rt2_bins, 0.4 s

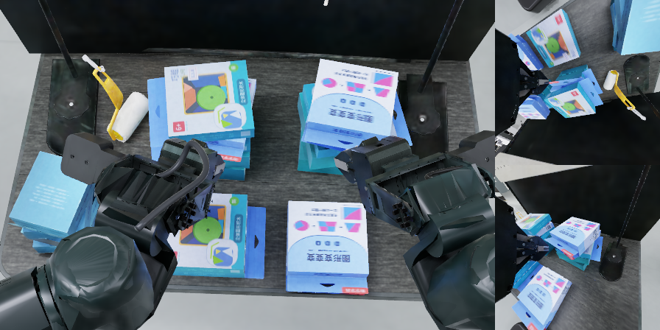R 516 -98 172, 56 31 -76, -72 -27 -64, 0. L 507 82 171, 55 -28 -79, 75 -25 61, 0. Camera 163 29 907, 42 1 -91, 2 -100 0

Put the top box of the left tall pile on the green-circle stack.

0 157 156 140 127 128 135 255 153 160 141 127 124 131 255
